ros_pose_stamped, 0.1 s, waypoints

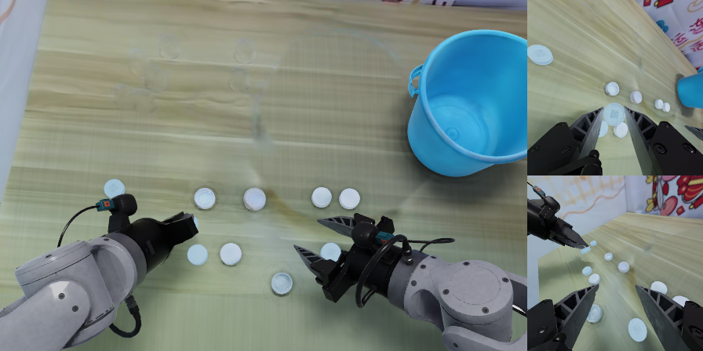R 271 -58 101, 45 69 -57, 72 -66 -23, 54. L 290 134 81, 47 -34 -82, 21 -85 48, 31. Camera 139 17 862, 28 0 -96, 1 -100 1
right_pose: {position: {x: 0.2710, y: -0.0576, z: 0.1006}, orientation: {x: -0.829, y: -0.308, z: -0.374, w: 0.277}}
right_gripper: {position: 0.0540}
left_pose: {position: {x: 0.2899, y: 0.1336, z: 0.0809}, orientation: {x: 0.939, y: 0.161, z: 0.213, w: 0.216}}
left_gripper: {position: 0.0309}

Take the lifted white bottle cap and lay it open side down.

right_pose: {position: {x: 0.2731, y: -0.0514, z: 0.1192}, orientation: {x: -0.797, y: -0.303, z: -0.410, w: 0.324}}
right_gripper: {position: 0.0548}
left_pose: {position: {x: 0.2891, y: 0.1052, z: 0.1023}, orientation: {x: 0.922, y: 0.181, z: 0.183, w: 0.290}}
left_gripper: {position: 0.0000}
